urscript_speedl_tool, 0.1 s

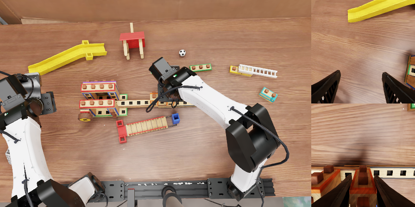R 54 792 321, -1 97 26, 100 0 4, 31. L -403 702 263, -30 82 48, 95 21 24, 65. Camera 872, -1 94 34, 100 1 0

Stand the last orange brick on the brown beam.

speedl(in_tool([0.000, 0.000, 0.000, 0.00, 0.00, 0.00]), a=5) # right
rq_move(255) # right
speedl(in_tool([0.000, 0.000, 0.000, 0.00, 0.00, 0.00]), a=5) # left
rq_move(70) # left
